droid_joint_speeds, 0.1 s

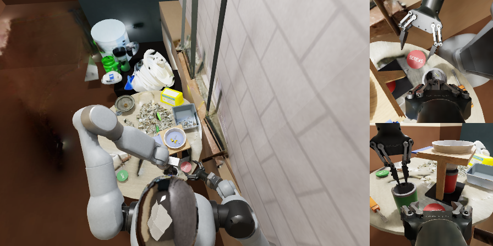R joints -105 58 20 121 4 -12 -27, 295 -61 74, 57 67 -47, 76 -65 0, 85. L joints -50 -78 117 -124 -85 25 3, 253 29 105, -5 -18 -98, -97 25 0, 16. Camera -13 -34 1281, 45 -1 -89, -2 -100 1

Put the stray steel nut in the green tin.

[0.00, 0.00, 0.00, 0.00, 0.00, 0.00, 0.00, 0.16, 0.48, 0.00, -0.06, 0.20, 0.18, 0.16, -0.18, 1.00]
